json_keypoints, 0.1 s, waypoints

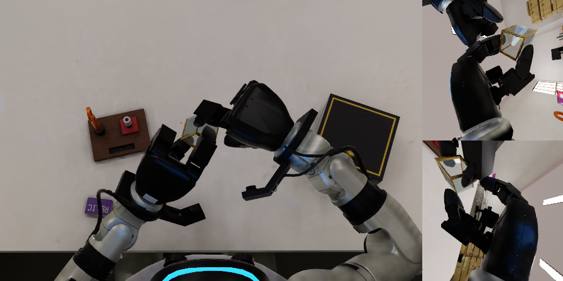R 272 -18 173, 27 55 -79, 28 74 61, 47, tips 3 55 133, 1 112 128, -40 44 61. L 273 10 144, 86 -41 -31, 3 64 -77, 39, tips -4 -63 132, -5 -109 134, -41 -42 56. Camera 0 -15 874, 34 0 -94, -2 -100 -1
{"right": {"points": [239.7, -83.5, 268.2, 262.9, -42.6, 152.8, 281.5, 7.3, 193.8], "thumb": [2.7, 55.0, 132.8], "index": [0.7, 112.5, 128.5], "middle": [-40.2, 44.3, 60.9]}, "left": {"points": [169.8, 58.6, 180.7, 273.8, 28.8, 121.0, 272.1, -9.1, 166.2], "thumb": [-3.9, -62.7, 131.8], "index": [-4.8, -108.9, 134.5], "middle": [-40.8, -41.9, 55.8]}}

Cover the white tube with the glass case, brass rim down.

{"right": {"points": [240.7, -83.9, 268.0, 262.7, -45.5, 150.6, 283.3, 8.9, 195.1], "thumb": [2.9, 56.1, 132.7], "index": [0.9, 111.6, 128.4]}, "left": {"points": [170.5, 59.9, 180.7, 273.6, 16.9, 135.7, 273.1, 4.2, 151.1], "thumb": [-3.9, -62.8, 131.8]}}
